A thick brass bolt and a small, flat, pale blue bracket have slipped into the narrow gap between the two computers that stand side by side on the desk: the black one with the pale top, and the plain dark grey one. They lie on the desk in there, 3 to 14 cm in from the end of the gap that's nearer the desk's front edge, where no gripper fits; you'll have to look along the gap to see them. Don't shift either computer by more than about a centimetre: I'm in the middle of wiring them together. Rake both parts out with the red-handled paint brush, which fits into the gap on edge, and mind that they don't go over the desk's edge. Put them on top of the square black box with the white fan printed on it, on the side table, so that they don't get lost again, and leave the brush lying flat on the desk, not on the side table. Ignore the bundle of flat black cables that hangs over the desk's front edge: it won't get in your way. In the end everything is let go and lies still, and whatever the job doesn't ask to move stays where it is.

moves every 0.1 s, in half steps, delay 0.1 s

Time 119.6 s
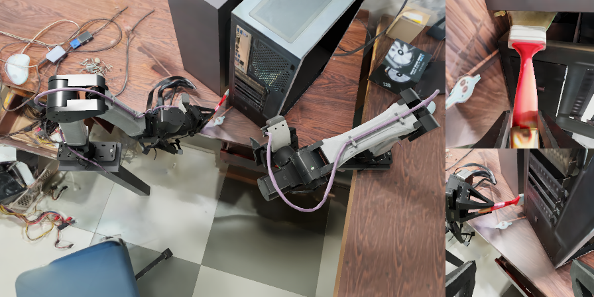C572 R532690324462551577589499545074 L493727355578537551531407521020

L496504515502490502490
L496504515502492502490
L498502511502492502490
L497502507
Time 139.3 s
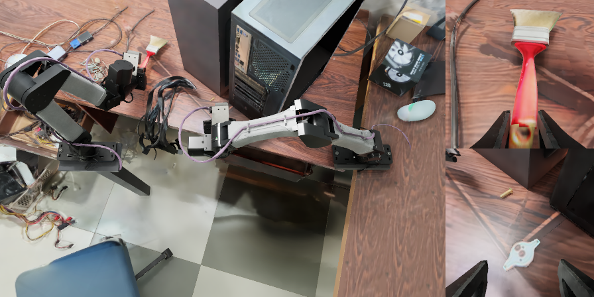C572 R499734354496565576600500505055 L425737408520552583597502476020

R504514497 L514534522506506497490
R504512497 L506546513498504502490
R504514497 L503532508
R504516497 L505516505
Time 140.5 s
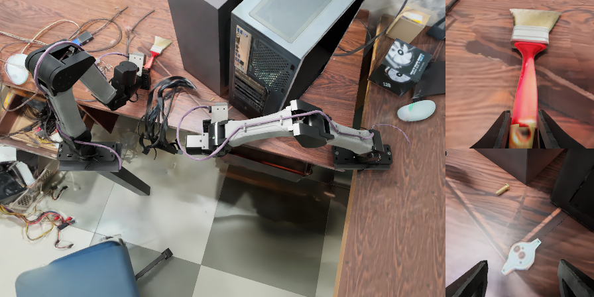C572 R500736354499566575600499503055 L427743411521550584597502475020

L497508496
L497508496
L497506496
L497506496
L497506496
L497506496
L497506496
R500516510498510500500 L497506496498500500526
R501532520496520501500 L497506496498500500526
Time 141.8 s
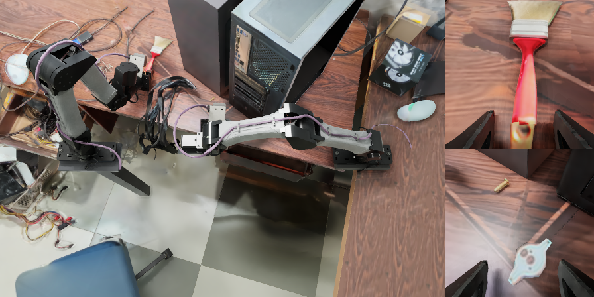C572 R499743356505567574600500494055 L426745410521553582596502474045

R510528511 L499424480504502497500
R507524507 L503402471504504497500
R509524505 L506406452498510500500
R509524505 L509424436492514503500
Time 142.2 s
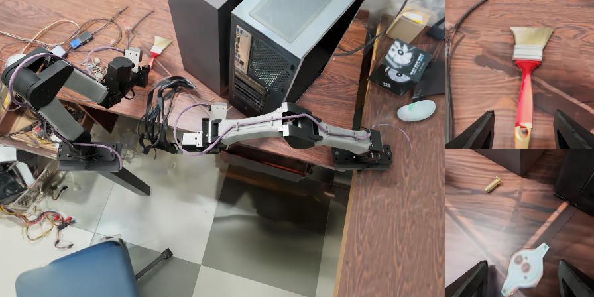C572 R499744357505567574600500493055 L427728408524548584596500472045

R509522505 L505456434487514508500
R509522507 L504478440485514509500
R509520505 L499500460485508509500
R509514505 L500504478491506506500
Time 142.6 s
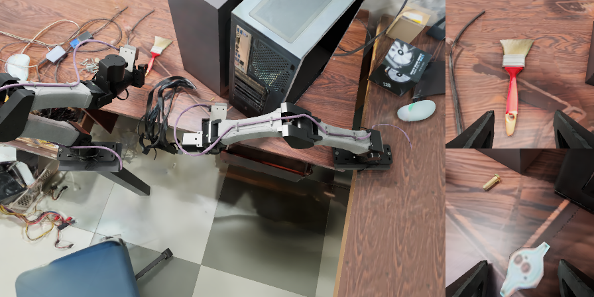C572 R499745357506567574600500492055 L427721400529552581594501466045

R509512503 L503498491
R509514503 L508490499
R506514501 L508484501
R506512499 L511480502506502497500
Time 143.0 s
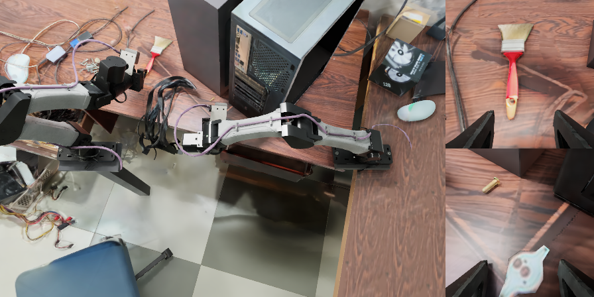C572 R499745358506566575600500493055 L427724398528556578594502465045

R506512497 L509480505506500497500
R506512499 L507482505
R506512499 L505486505
R506512499 L501490504
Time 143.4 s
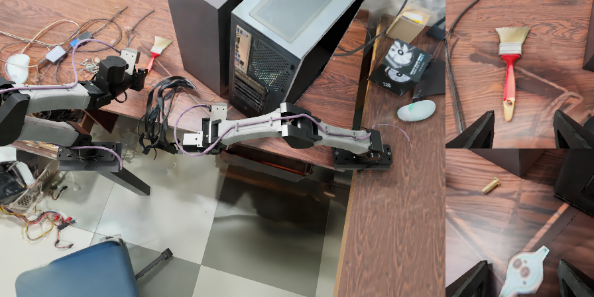C572 R499745358506566575600500493055 L428722398529554579593502464045

R506510499 L501494504
R506510499 L499496504
R506510499 L498498502
R506510499
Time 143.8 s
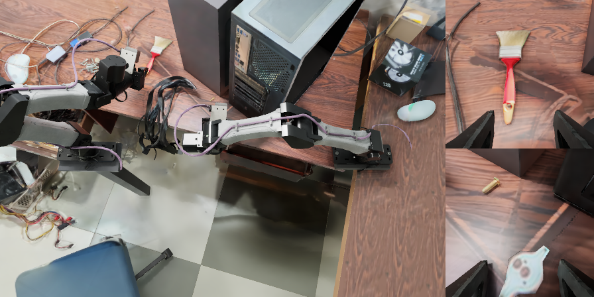C572 R499745358506566575600500493055 L428721398529554579593502464045

R506510499
R506510499
R506510499
R506508499498502498495
R506506499496502499495
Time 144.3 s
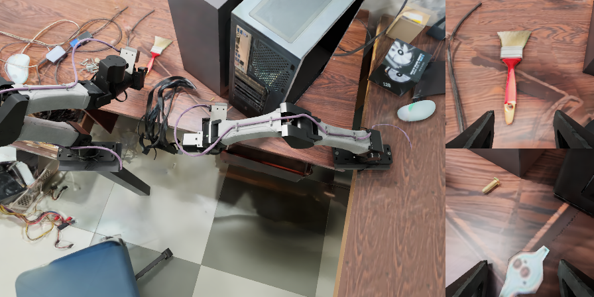C572 R499745358506566575600500492053 L428721398529553580594502465045

R506504499496502499492
R504504497496502499492
R503506495495500497492
R503504493495500497492
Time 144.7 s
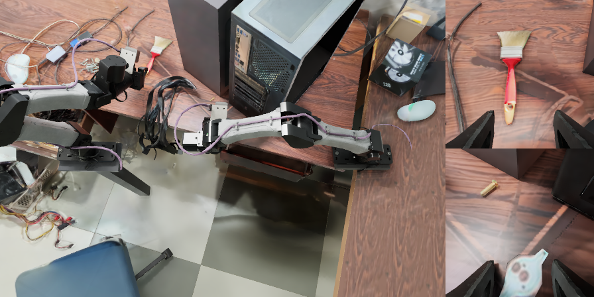C572 R499745359506566575600500492042 L428721398529553580594502465045

R503504493495500497492
R503504493495500497492
R503504491498500498492
R503504491497500496492
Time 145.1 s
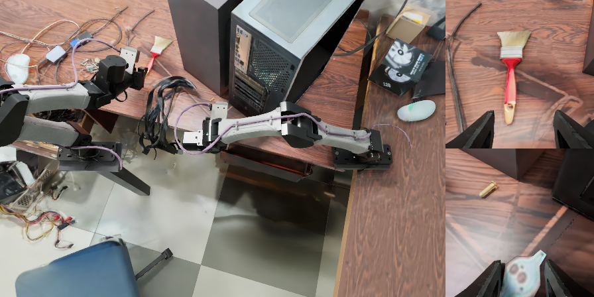C572 R500745359506566575600500491033 L428721399529553580594502465045

R503504491497498496492
R503504491497498496495
R501504492497498496495
R501504492498498498506
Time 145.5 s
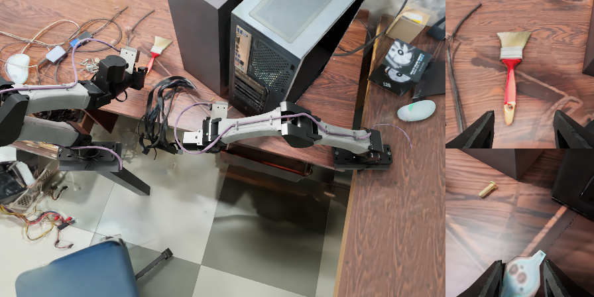C572 R500745359507566575600500491032 L428721399529553580594502465045

R501504494
R501504496
R503504495
R504504497
R504504497
R504504497
R504504497
R504504497
R504504497
R504504497
R504504497
R504490497
R503476495
R510458486498496498500
R515440479498492498500
R516432473500490498500
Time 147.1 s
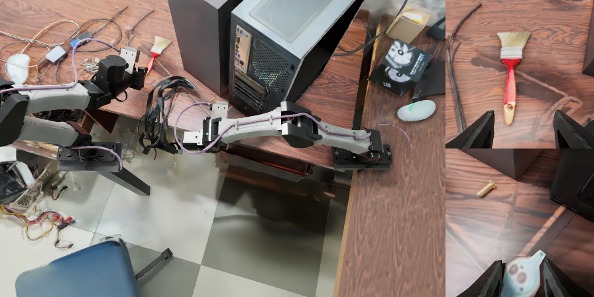C572 R502745358508567574600498491032 L428721399529553580594502465045

R508424474503488504500
R493426485506490509500
R483428497508494513500
R473428507511496518500
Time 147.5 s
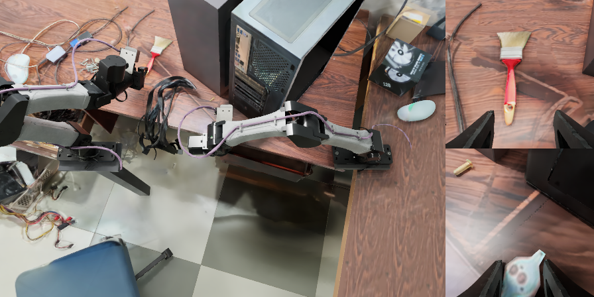C572 R506744353510571570599491495032 L428721399529553580594502465045

R471428509513496518500
R471428509513496518500
R471428509513496518500
R471428509513496518500
R473434511513498518500
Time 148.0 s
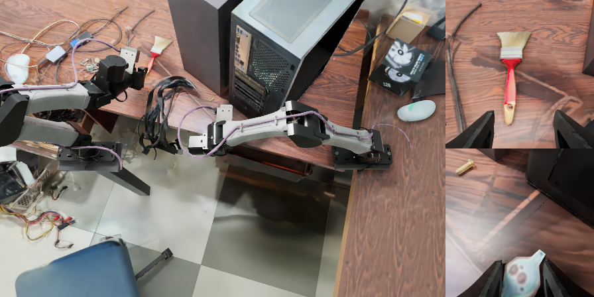C572 R505742353508571570600493496032 L428721399529553580594502465045

R478450512513498514500
R486474513510500509500
R493494509507500503500
R499502504
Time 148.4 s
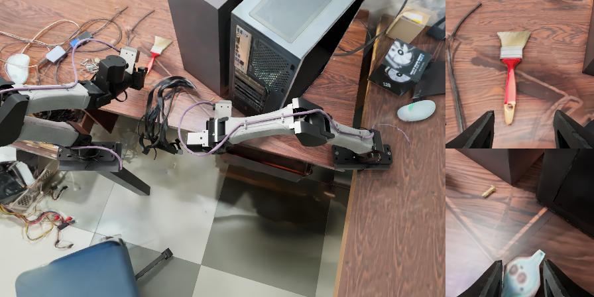C572 R503735354503568573600499496032 L428721398529553580594502465045

R500504502
R500506502
R500506500
R502506500
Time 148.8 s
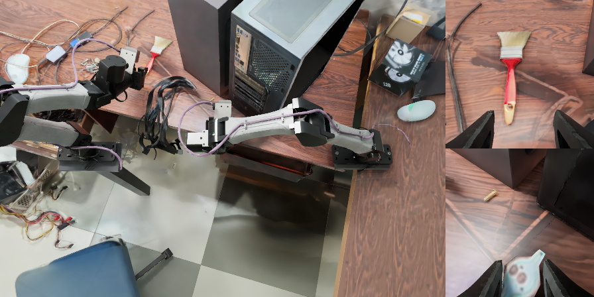C572 R502735355503567574600500496032 L428721398529553580594502465045

R502508500
R504510499
R504510499
R504508499
R504508499
R516498485500498500500 L500500500500500500487
R527486469501494504500 L500500500500500500487
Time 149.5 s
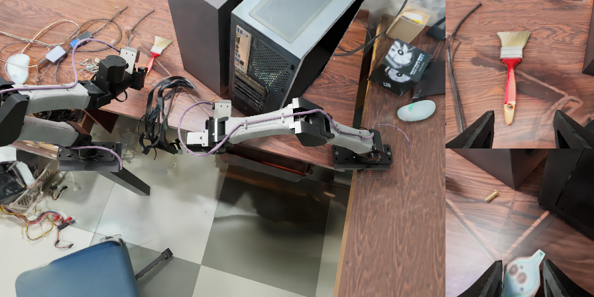C572 R502735354503567574600500496032 L428721398529553580594502465040

R561464441503488504500 L500500500500500500493
R574426419504482510500
R590400406504478513500
R601396404504476513500
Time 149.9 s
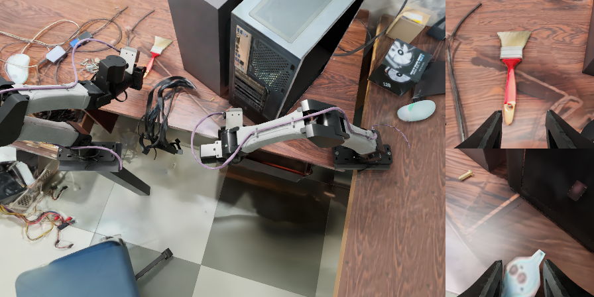C572 R516730343499567575600495506032 L428721398529553580594502465033

R621408413504476510500
R635420423503476506500
R652428438504476501500
R665428454504478497500
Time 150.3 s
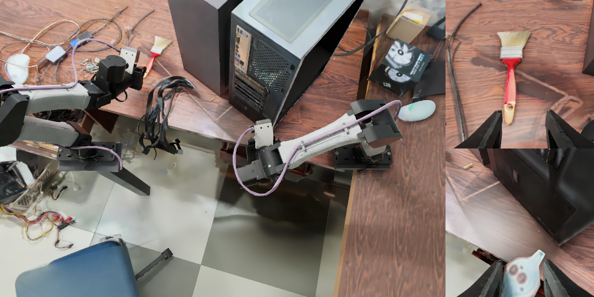C572 R536717328484566574597498523032 L428721398529553580594502465033

R673432491503488495500
R676436521503500493500
R671448563503514491500
R665458588500524488500
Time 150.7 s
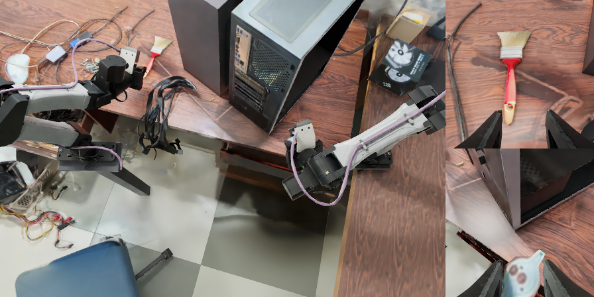C572 R561706327477565573596500530032 L428721398529553580594502465033

R656468606500530486500
R649472613497534484500
R636480609497536484500 L498500500
R625486603497532482500 L498502500
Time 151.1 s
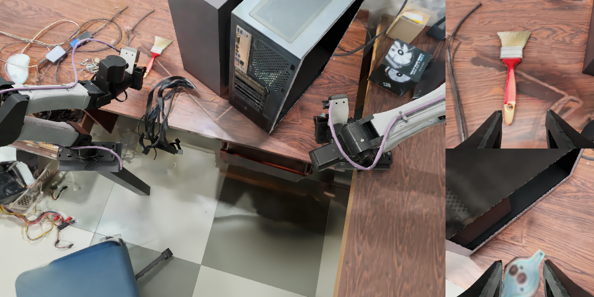C572 R583700345491566575599503510032 L428721398529553580594502465033

R604492590497528484500 L522500484498506500500
R586496579496522487500 L546498470498514500500
R567496570496518490500 L577494451498524500500
R554498566497514492500 L592490446498528500500
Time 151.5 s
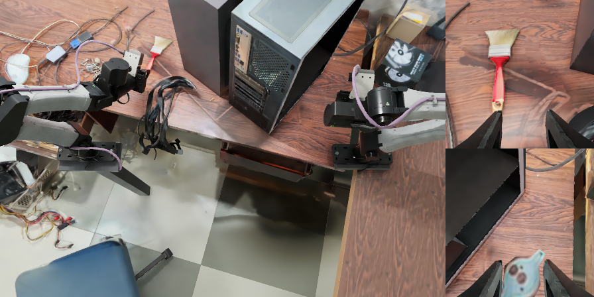C572 R600696360509566574599502486032 L435722393536554576590501456033

R547500563497510494500 L606484446500532500500
R541502562495508497500 L615478450502532498500
R541500562498506500500 L621484457503532495500
R539500564498502502500 L624490463505532495500
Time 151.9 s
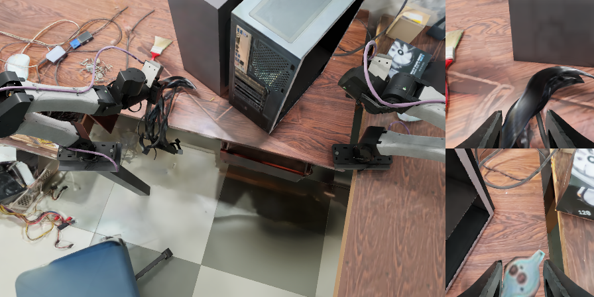C572 R613695370524566571595498469032 L453722382551556566579501438033

R542500566501498506500 L625504473505532493500
R544496570503496506500 L632508478505534491500
R547496573507492507500 L631520484505534493500
R552494578509490507500 L630526488505534495500
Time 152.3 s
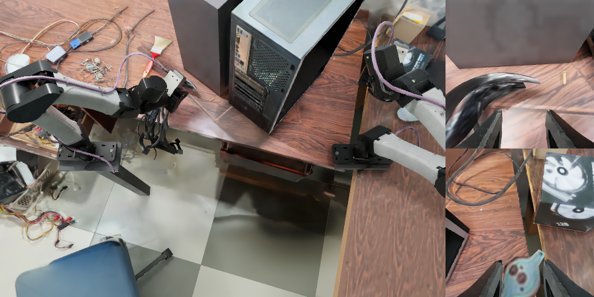C572 R627695377533567566590497457032 L471729377560557556568501426033

R562496581513486504500 L608526494506526497500
R569494586514484502500 L587524498504520497500
R590496588516486501500 L555506501504512497500
R607492595518488499500 L533492503503508495500
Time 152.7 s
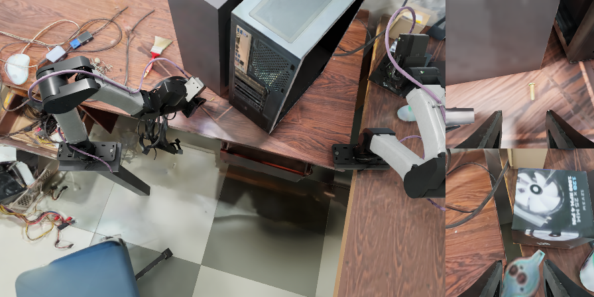C572 R644698385538568563587497450032 L483736376565559549560501420033

R621496591516492499500 L521484503505506495500
R622492589516494499500 L517484503506506497500
R596480575518494499500 L515486506506504497500
R575466562522498496500 L515486504504504497500
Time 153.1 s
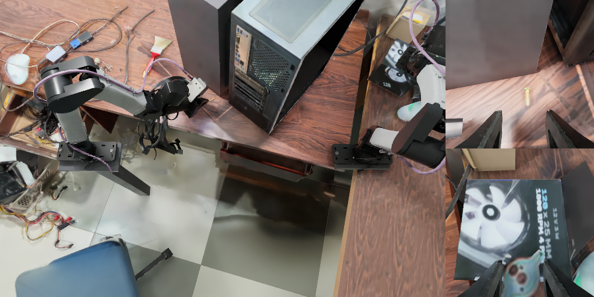C572 R666706392541574554582496443032 L484736376565558549559501419033

R537462549521494494500 L513488504
R515464540520492497500 L509492503
R502464534518490497500 L504498501
R501464530518492497500
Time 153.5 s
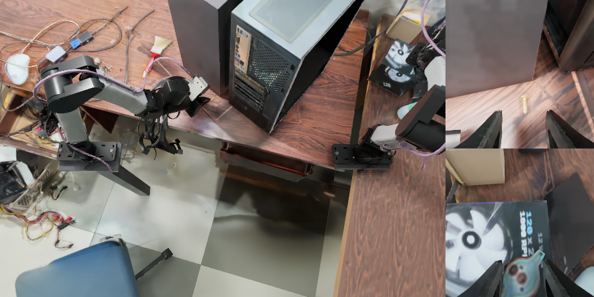C572 R670706394542573555582496443032 L486734376567557548558501418033

R503466530516492497500
R503468528516492497500
R502472524514494498500
R501482516510496498500
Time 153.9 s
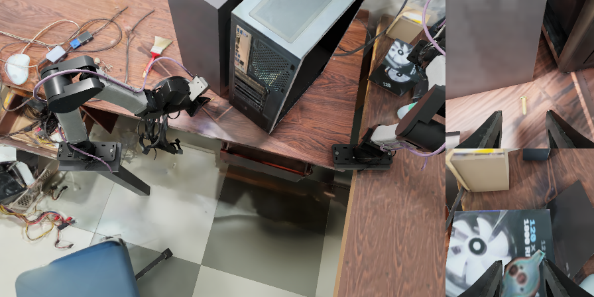C572 R670703397541569559583498445032 L486734376567557548558501418033

R499490508506498499500
R501496504
hold
hold
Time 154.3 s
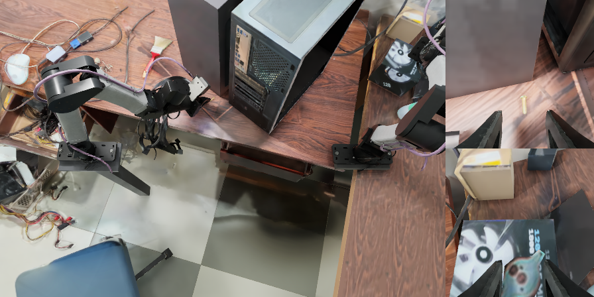C572 R670702398540568562584500446032 L486734376567557548558502418033

hold
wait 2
R501518496 L509514507500498500500
R501536496 L520528513500494500500
R501558494 L527540518500494500500
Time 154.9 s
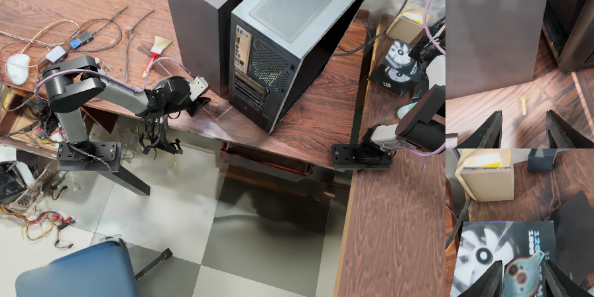C572 R671701399541566563584500445032 L488736377567557548558502418033

R501578492 L525542518500492500500
R501574492 L517532515502492498500
R499558496 L513522514501494496500
R498540500 L508516511503494495500
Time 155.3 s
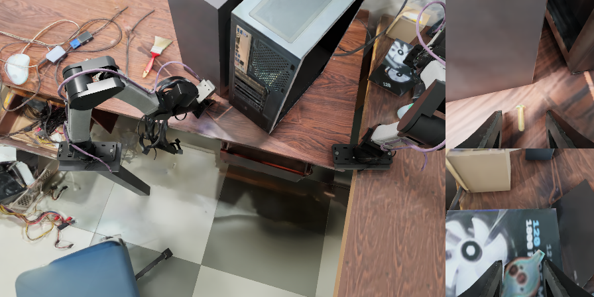C572 R671712397541568561583499445031 L491744379565559548558502419033

R498536500 L508514511501494496500
R498530498 L504508510501494496500
R495526495 L499504506
R495520493 L494506503
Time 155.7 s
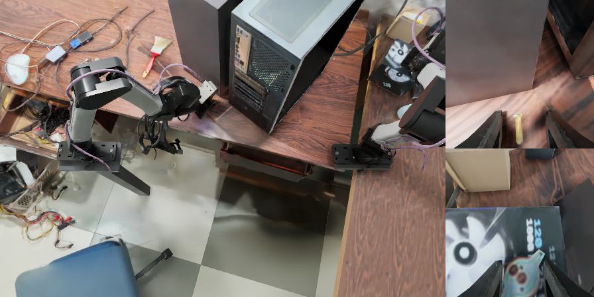C572 R672714398542566562583499445031 L493745379566557549559502419033

R493520493 L492506503
R492522491 L492506503
R492524489494498503500 L492506503
R492522491 L492506503
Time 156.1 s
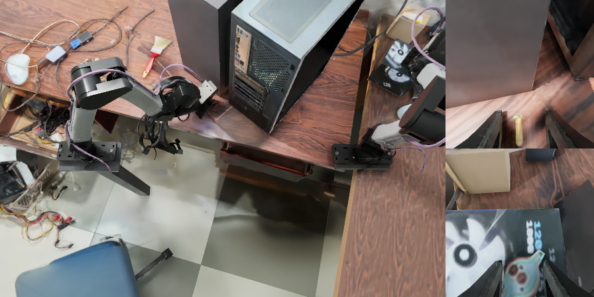C572 R672714398541566562584499445031 L493745380566556550559501420033

R495514495 L492506501
R498506498 L494506501
L494506499
L496506499
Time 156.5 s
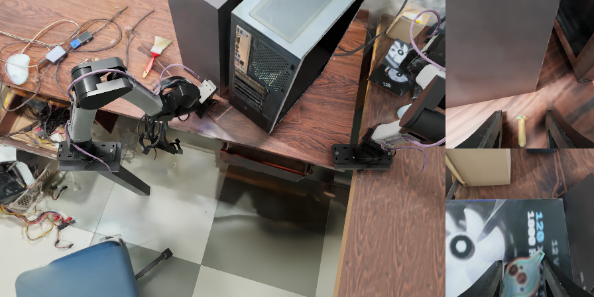C572 R671716398540568562584499446031 L493745380566556551561501420033

L495506497
L495506497
L496506499
L496504499
L496504499
L495504497
L495504497
R500502500 L500506500500502502495
R500504500 L502506502498502502495
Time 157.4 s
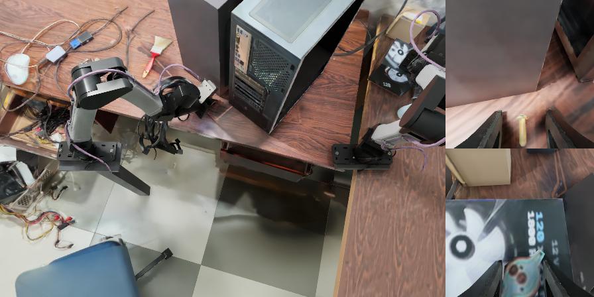C572 R671716398540568562584499446031 L492745380566556551561501421031

R500506500 L502506502498502502492
R500508500 L504506499498502502492
R500504500 L506506497498504502492
L506506497498504502492
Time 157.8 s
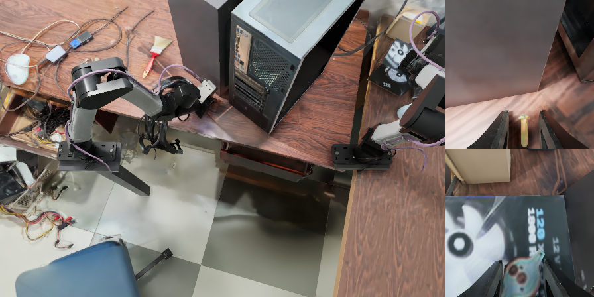C572 R671717397540568561584499446031 L492745380565555552561502421020

L506506497498504502492
L505504495498504502493
L505504495498504502494
L501504496498502502495
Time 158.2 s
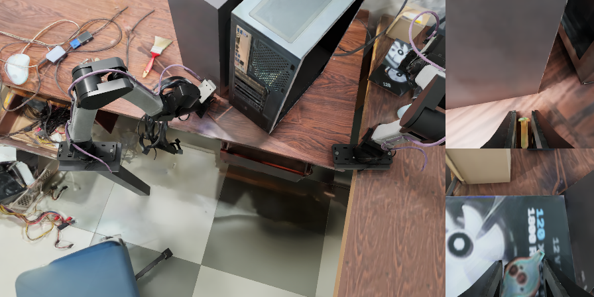C572 R671717397540568561584499446031 L493745381565555552561502421008

L500504498498502502495
L500504498498502502495
L500504498498502502495
L499504496500502502495
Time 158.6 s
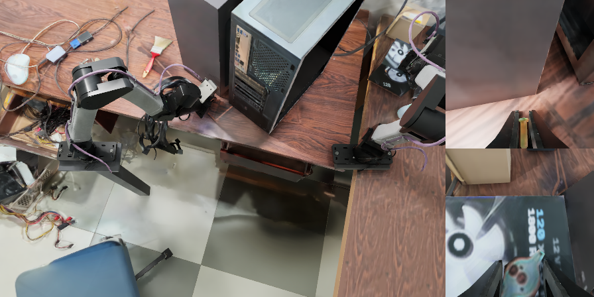C572 R671717397540568561584499446031 L493745380565556551561501421007

L497504496500500502506
L498504498
L496504501
L496504501
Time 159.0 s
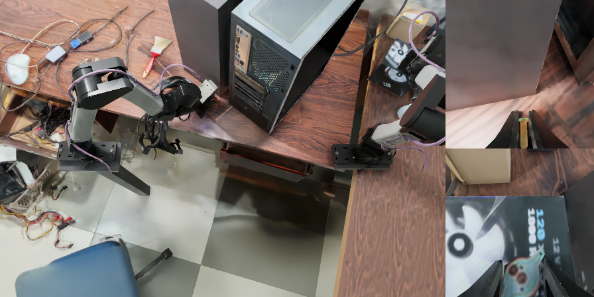C572 R671717397540568561584499446031 L493745380565556551561502420007

L496504499
R500500500500500500518 L475488496497490507500
R500500500500500500518 L452470494496480511500
R500502500500500500511 L451454484498460511500
L460442476501440506500
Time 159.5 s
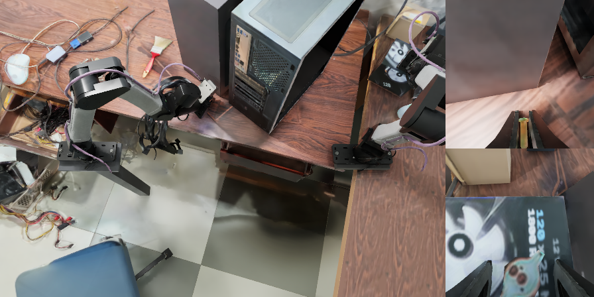C572 R671717397540568562584499446048 L489745379559562552564504423007

L491434471508434497500
L512426476512432490500
R500482498 L516424487513434484500
R497464496 L513434492513436484500
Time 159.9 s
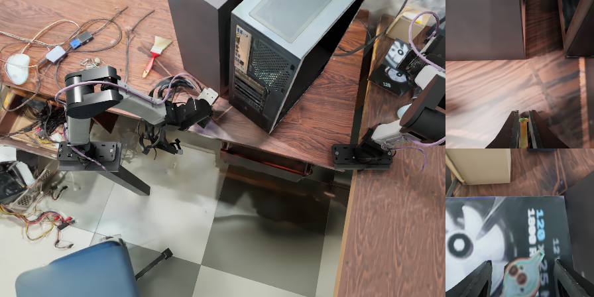C572 R671717397540568562584499446048 L491740369543563564580507440007

R490440491 L503458493512440488500
R486418488 L497472494513442492500
R473406482 L495476495513446492500
R459412474500500500500 L497474496512448490500
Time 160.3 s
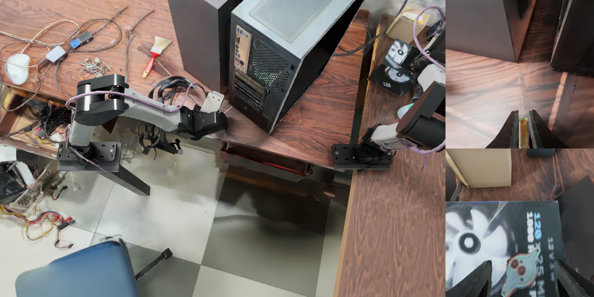C572 R670708396541566563584499446048 L494739365527562573591508460007

R453434471 L496474499512452490500
R461452472494502503500 L496476499512454490500
R478472477494504503500 L500476498512458490500
R491482483496506503500 L508476497514460487500
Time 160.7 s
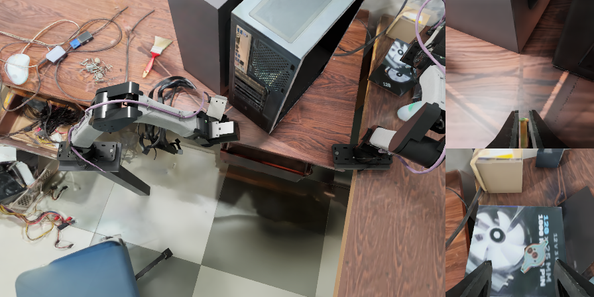C572 R663700393538567564586499449048 L496741362513562577597508478007

R498484490 L514492500514468486500
R501478496 L518508501514476486500
R502476498 L513510506514486487500
R502474500 L513502508512492488500
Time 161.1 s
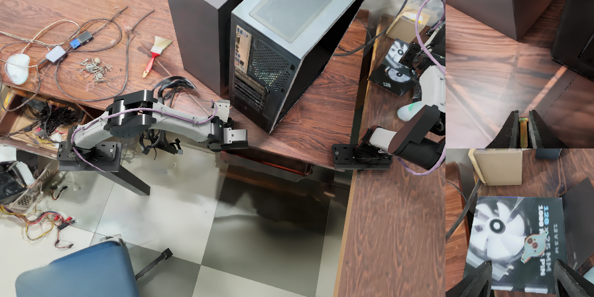C572 R662701392538569561585499448048 L498745361505560580599506490007

R502476502 L511494506510496488500
R502484502 L509498507509496490500
R500494500 L509498507507496491500
L509498505507496493500
